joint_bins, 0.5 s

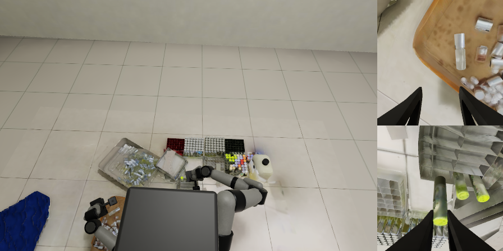R joints -35 42 -69 -111 -83 -31 -58, 363 -43 132, 29 6 -96, -21 98 -1, 16. L joints 46 8 72 -124 -34 -29 -89, 141 485 123, 29 0 -96, -84 -49 -26, 45. Camera -159 -18 1471, 57 2 -82, 5 -100 2

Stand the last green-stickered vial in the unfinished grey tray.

130 121 128 138 127 124 130 27 128 128 128 128 128 128 128 126
